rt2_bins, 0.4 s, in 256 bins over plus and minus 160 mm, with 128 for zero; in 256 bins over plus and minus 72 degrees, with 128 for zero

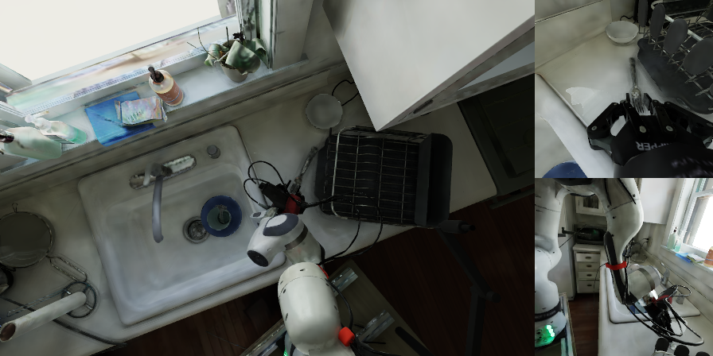R 450 -328 40, 27 -69 -67, -93 -37 1, 36. Camera 438 -192 1151, 9 -8 -99, -64 -77 0

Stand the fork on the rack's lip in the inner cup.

0 135 106 131 137 131 131 151
